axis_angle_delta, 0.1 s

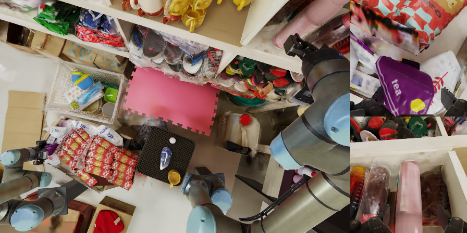R 569 -611 724, 69 -32 -65, 43 91 0, 75. L 292 556 -105, -1 0 -100, -99 16 1, 87. Camera 372 -231 1202, 6 -4 -100, -8 -100 4

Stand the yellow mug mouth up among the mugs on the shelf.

right position: -3.1 2.8 -5.6; rotation: 0.47 0.88 0.00 7.7
left position: 0.1 0.0 2.8; rotation: -0.43 -0.90 0.06 0.2; gripper: 8.8
